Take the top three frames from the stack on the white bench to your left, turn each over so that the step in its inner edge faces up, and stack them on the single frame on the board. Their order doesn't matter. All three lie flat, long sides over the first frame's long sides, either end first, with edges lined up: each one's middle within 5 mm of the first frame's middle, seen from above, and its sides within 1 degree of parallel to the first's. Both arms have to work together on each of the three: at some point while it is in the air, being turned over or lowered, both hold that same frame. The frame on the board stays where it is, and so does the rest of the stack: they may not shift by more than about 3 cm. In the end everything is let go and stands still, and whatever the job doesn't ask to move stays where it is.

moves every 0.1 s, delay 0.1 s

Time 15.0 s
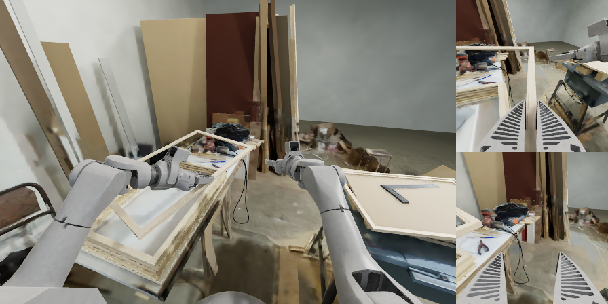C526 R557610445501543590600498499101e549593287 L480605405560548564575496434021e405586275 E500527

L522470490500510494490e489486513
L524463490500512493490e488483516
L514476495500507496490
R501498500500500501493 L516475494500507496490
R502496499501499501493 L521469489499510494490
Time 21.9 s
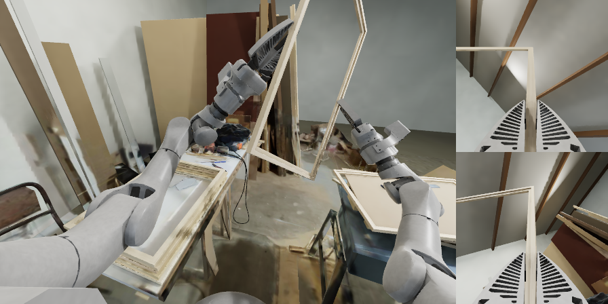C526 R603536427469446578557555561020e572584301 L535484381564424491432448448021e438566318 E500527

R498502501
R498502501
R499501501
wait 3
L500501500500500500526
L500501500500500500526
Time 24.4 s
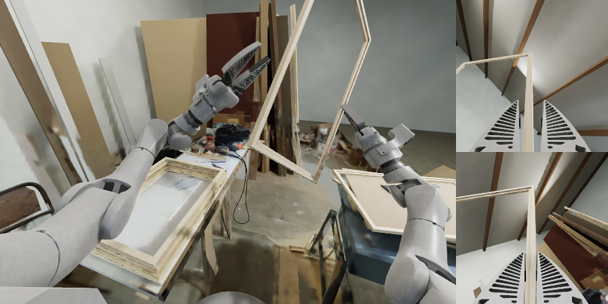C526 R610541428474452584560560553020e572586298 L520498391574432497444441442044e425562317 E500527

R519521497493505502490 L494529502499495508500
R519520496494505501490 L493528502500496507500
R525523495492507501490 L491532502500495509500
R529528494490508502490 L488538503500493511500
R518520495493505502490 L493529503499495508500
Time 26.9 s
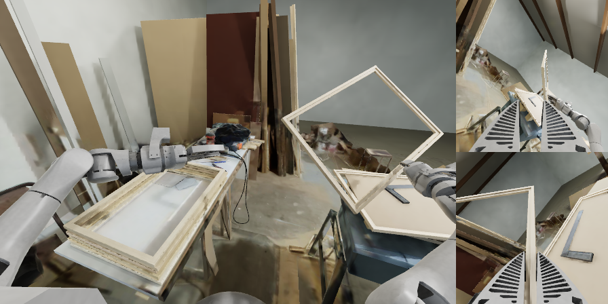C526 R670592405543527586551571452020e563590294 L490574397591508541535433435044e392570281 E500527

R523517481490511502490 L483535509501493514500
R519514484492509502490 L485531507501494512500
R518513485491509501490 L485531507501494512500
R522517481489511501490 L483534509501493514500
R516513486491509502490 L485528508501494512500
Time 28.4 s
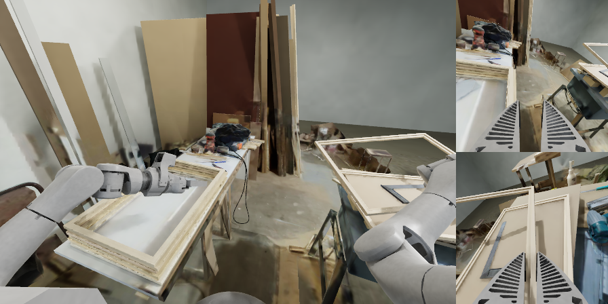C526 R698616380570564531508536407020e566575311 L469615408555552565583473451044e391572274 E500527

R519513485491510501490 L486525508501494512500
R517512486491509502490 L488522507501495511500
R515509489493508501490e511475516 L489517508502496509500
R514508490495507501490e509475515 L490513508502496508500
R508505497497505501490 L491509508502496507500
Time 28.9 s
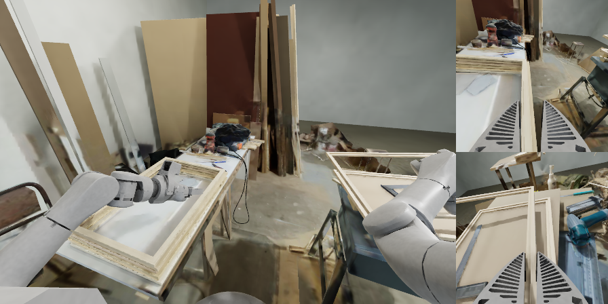C526 R706623373572569511493522403020e572566317 L464626410540559570590489458044e394576274 E500527

R508503497497504500490 L493507507502497506500
R508504493496504500490 L493506505501498505500
R507504493497503500490 L494504505501498503500
R506503494498503500490e505485507 L494504505501498503500
R506503493498503500490e505483507 L494505505501498504500
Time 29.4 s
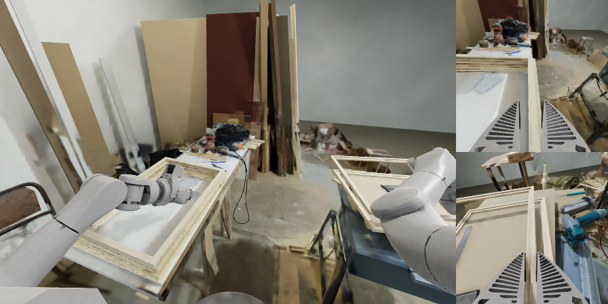C526 R709625370571570503487517402020e576559320 L462630412534560572592496461044e395577275 E500527

R503501502499502501490 L494504505501498504500
R503502501498502500490 L493504505501498503500
R504501496 L494503504
R503500497 L495500504
R502499497 L496499504
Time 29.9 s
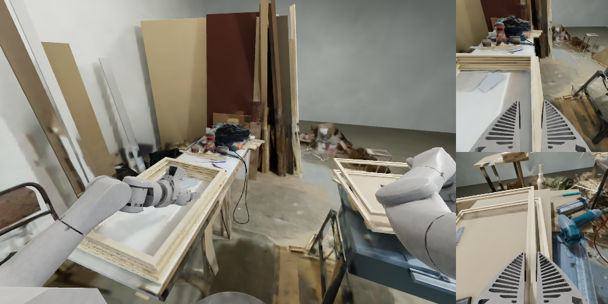C526 R710627370571571499484515402020e578554322 L460632412530561573593499462044e396578276 E500527

R502499497 L496499504
R502499497 L497499503
R502499497 L497499503
R501500498 L498499502
L499499502
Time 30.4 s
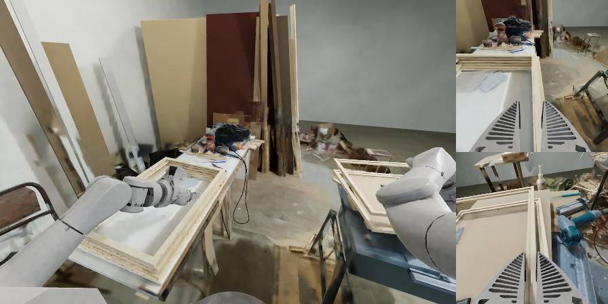C526 R710626370571570499484515402020e578554322 L460632413530561573593500463044e396578276 E500527

hold
hold
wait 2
R501506493500499501490 L503504500
R501513486 L506508500
R500518486 L508514500
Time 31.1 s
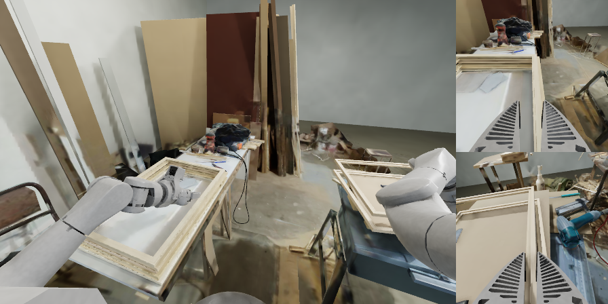C526 R711627368571570498484515402020e578555321 L460632413529561574593500463044e397578276 E500527

R498519491 L507517500500499501500
R499517494500499501490e499502499 L506517499
R499513496e500499501 L506513499
R498507502 L503511499
R499505504 L501510499
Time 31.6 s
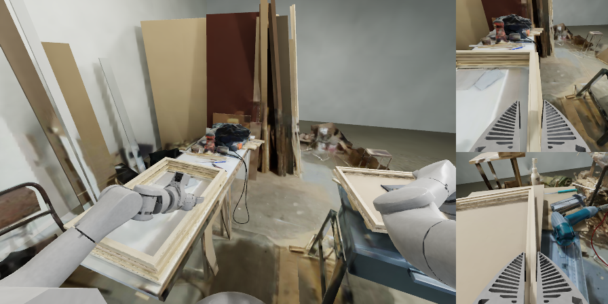C526 R711634363570571498484514402020e578558320 L463639414528561574593501464044e399580277 E500527

R499506502 L501510499
R500505500 L502509498
R500504499 L502507498
R500503500 L502507498
R500502501 L501505498500500499460
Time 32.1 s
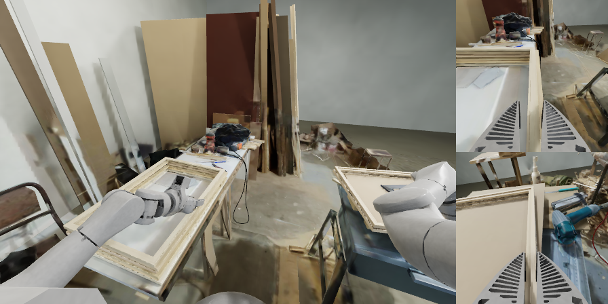C526 R711635363570571499484514402020e578558320 L463642414528561574593502464044e400581277 E500527

R500502501 L501504498500500499460
L501503498499500500475
L500502498499500500480
L500502498499500500480
L500502498499500500480
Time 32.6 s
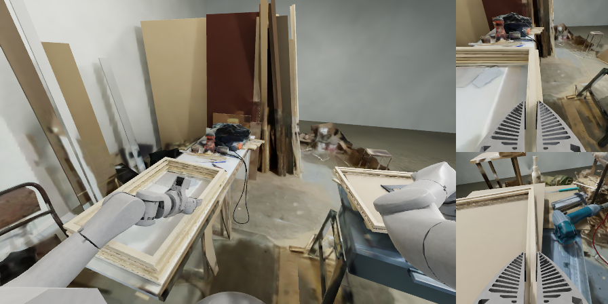C526 R711636363570571499484514402020e578558320 L464643414528561575593501464021e400581276 E500527

L500501498
L500499498
hold
Re500496503
Re500496502
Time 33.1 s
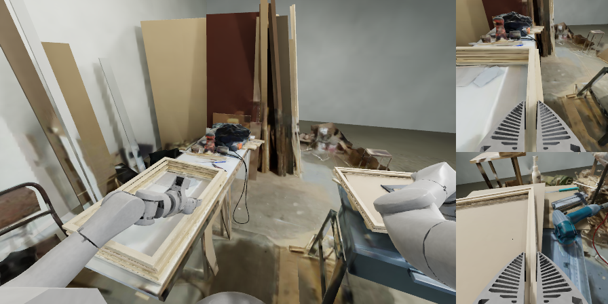C526 R711636363570571499484514402020e578558320 L463643413527561574593502464021e400581276 E500527

R499498503
R499499501 L502499500
L502499500
hold
hold
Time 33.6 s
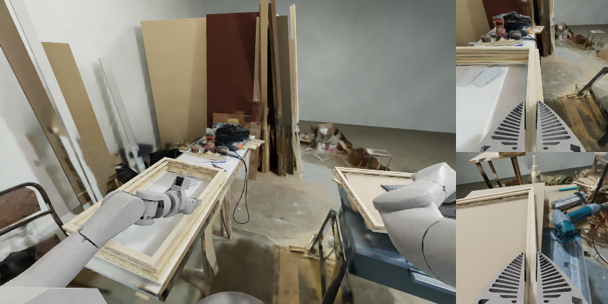C526 R711636363570571499484514402020e578558320 L463643413527561574593501464021e400581276 E500527

hold
hold
hold
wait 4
R500500500500499501526 L501493500
R500500500500499501526 L500486500
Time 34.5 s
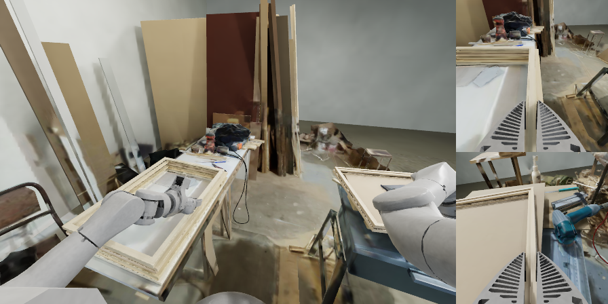C526 R711636363570571499485514402021e578558320 L464642413528561574593501464021e400581277 E500527

R501500500500500500523 L501474501501501500490
R500501500499500500505 L502466501502502500490
L500476501
L507479498503504500490
R500499500 L515475495504508498490
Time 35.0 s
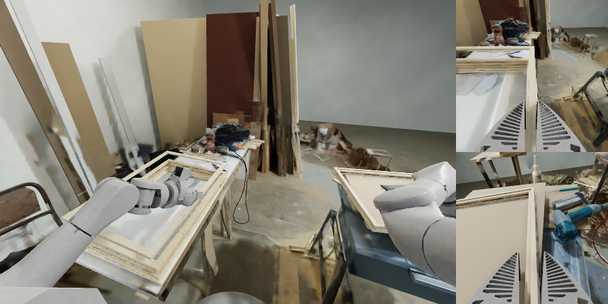C526 R711636363570571499485514402044e578557320 L466631413531560574592500461021e398579277 E500527

L519470494505510497490
R500494500 L519471493505510497490
R500489500 L520472491505511496490
R500486501 L520471491505511496490
R499491502 L510483495503506498490
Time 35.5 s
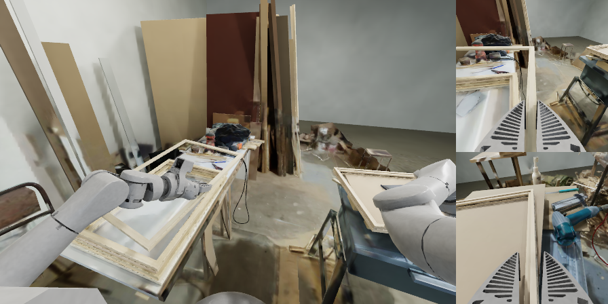C526 R711634363570572499485513402044e577557321 L477617408548552571583498445021e393574276 E500527

R496482506502499499500e490493506 L515475493502509496490
R494470509503497499500e484493508 L525461488502514494490
R483465523509492498500 L526450488503516493490
R475464533512488497500 L525449489502515493490
R468469535513486497500 L522449491500514492490e499487516
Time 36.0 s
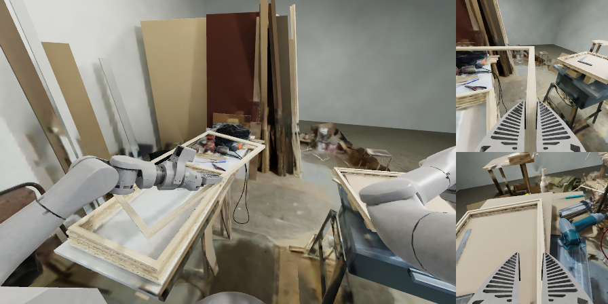C526 R708620368572569510492522403044e570556323 L490601401567545559568492428021e389567278 E500527

R468470534513486497500 L520450492499514492490e501488519
R468471531513486497500 L519451492498513492490
R468471531513486496500 L518451493498512492490
R468471529513486496500 L516452494498510492490
R468472527513486497500 L516452495497510492490
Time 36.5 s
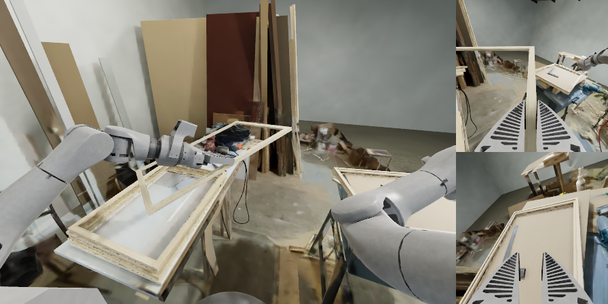C526 R693603385570558542517544412044e557564319 L501578395585536539547480414021e390561288 E500527

R468471525513486497500e493522484 L516453495496510492490
R468471524513485497500e497523483 L514452496496509491490
R469474520512486496500 L514453496496509491490
R470473519513486496500 L514455496495509491490
R468473520513485497500 L513454497495508490490
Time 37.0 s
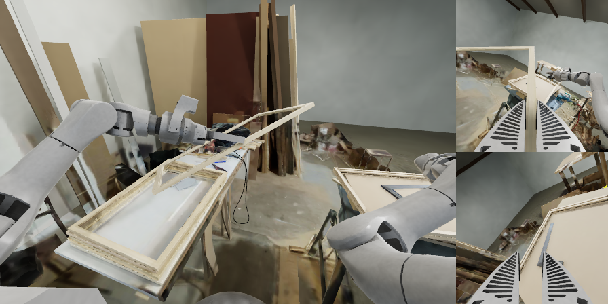C526 R678586398558540570540561432044e554573313 L509557391595525520528466410021e393554299 E500527

R469475518513486497500 L512455497495507490490
R471474515513487497500 L512457497495507490490
R470475514513487497500e509520481 L512458497494508490490
R470475512513486497500e512521480 L512458497494508490490
R471478511512486497500 L512458497494507489490
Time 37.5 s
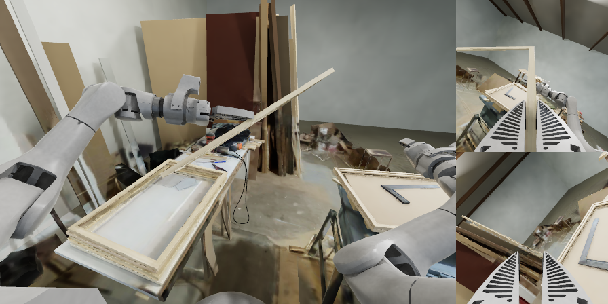C526 R661571408539517590557572461044e555580306 L515537389599509505508453412021e399547309 E500527

R470477511513486497500 L511459497494506488490
R470477510513487498500 L511462497493506488490
R470479509513487498500 L511462497493507488490e513488514
R469477509513486498500e515513482 L511462497493507488490e514487514
R468478508513486497500e516512483 L508461500493505487490
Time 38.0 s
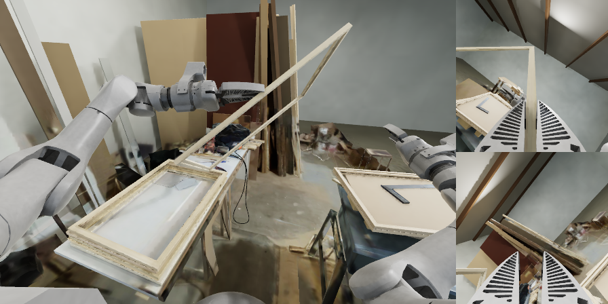C526 R645557413516493598566575495044e561586300 L521519386599489493488443419021e407543316 E500527

R470481506513487497500 L509462499492506486490
R468479506514487498500 L511466498492506485490
R467478505514486498500 L511465497492506484490
R469479503513487498500 L511469497491505483490
R471480502512488498500 L511473498490505483490
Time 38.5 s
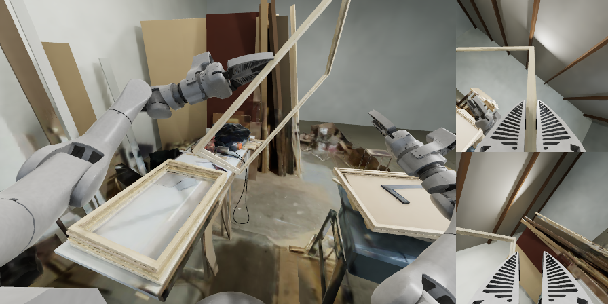C526 R629545417492469595566569529044e567588296 L526500385592463486464439429021e416544321 E500527

R473481502512489498500 L511477496490505483490e519520501
R475481501512489498500 L511478496491504483490e520523499
R479483500510491499500 L510484497492502484490
R483485500508493499500 L510486496492503485490
R486487500507494499500 L509490496493502487490
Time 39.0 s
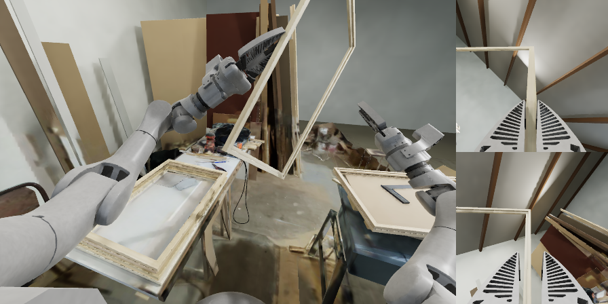C526 R616537417474453584561560552044e572586297 L531488382576436488442442442021e426555321 E500527

R489490500506495500500 L507491496495501489490
R492493500504497500500 L505495497496501491490
R493494500503498500500 L504497499497501493490
R496496499 L501498500498500496490
R498498499e504501497
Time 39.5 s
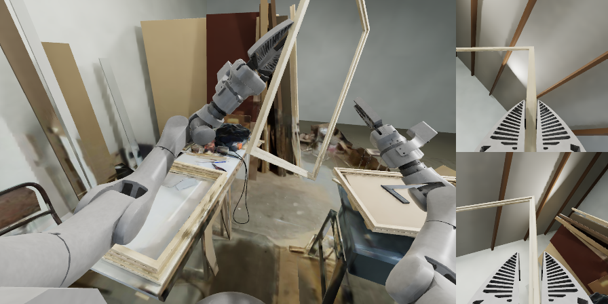C526 R612534417469447579558555560044e574584299 L535484380565425490433448447021e434563319 E500527

Re504501497 L499501502
R501502500 L499500503
R500502500 L499500503
hold
hold
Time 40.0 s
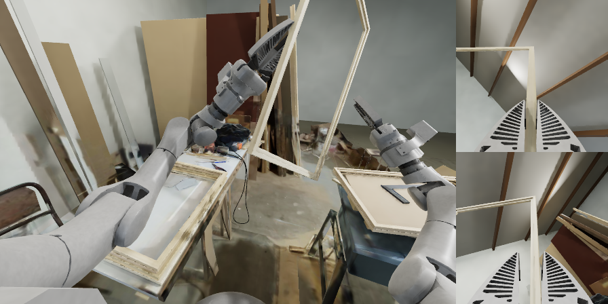C526 R612533417468446578558555561044e574585299 L535484380565424491432448448021e434564318 E500527

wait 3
R496502504
R493503507499500499500
R489503511
R489502513
R489501512
R492501510
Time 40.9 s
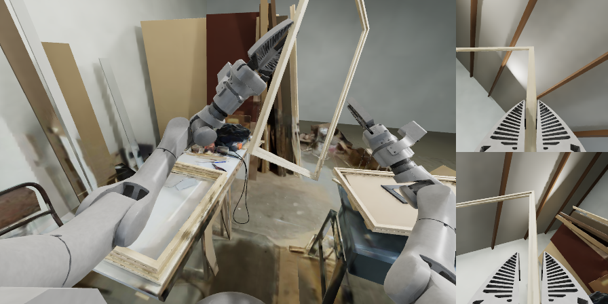C526 R607535421468447579558555560044e573585300 L534484381565424491432448448021e434564318 E500527

R495500507
R495500506
R495499506e500501499
R495500506e500501499
R498501504
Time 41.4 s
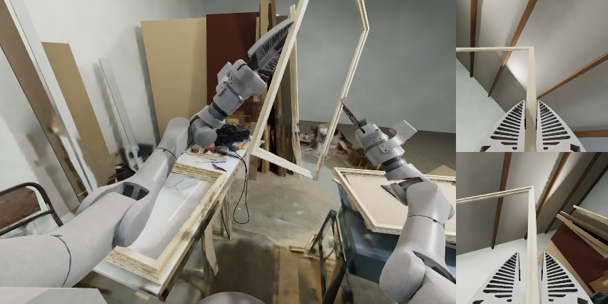C526 R604535424468447579558555560044e571584301 L534484381565424491432448448021e434564318 E500527

R497502505
R496501505
R497499503499500500460
R498498502499500499460
R499498500500500499474
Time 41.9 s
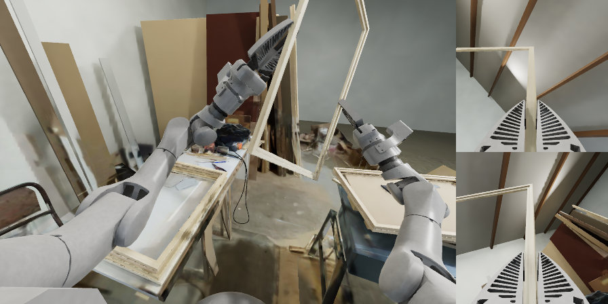C526 R603536426468448579558555560024e571584301 L534484381565424491432448448021e434564318 E500527

R500499501500500500479
R500499501500500500479
R500500501500500499479
hold
hold
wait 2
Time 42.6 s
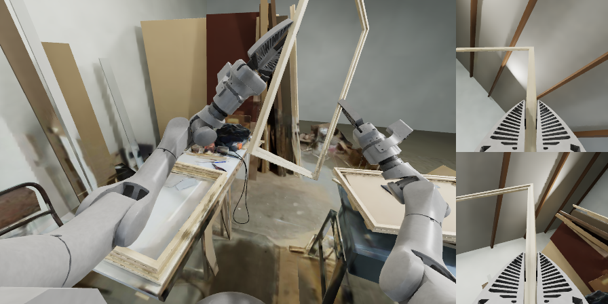C526 R603535426468448579558555560021e571584301 L534484381564424491432448448021e434564318 E500527

L500501499500500500525
L500501499500500500525
L500500500500500500523
R500498499 L501501501500500500505
R500498499
R500498499
